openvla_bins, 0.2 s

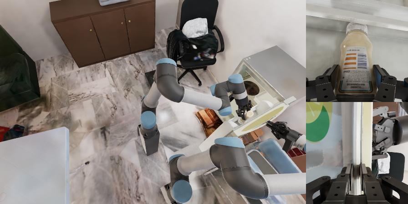R 713 136 970, -43 -44 79, -19 -81 -55, 11. L 630 93 1071, 44 83 35, 76 -55 34, 49. Camera 1177, 0 -50 -87

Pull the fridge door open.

128 128 128 128 128 128 1 128 130 131 128 128 128 26
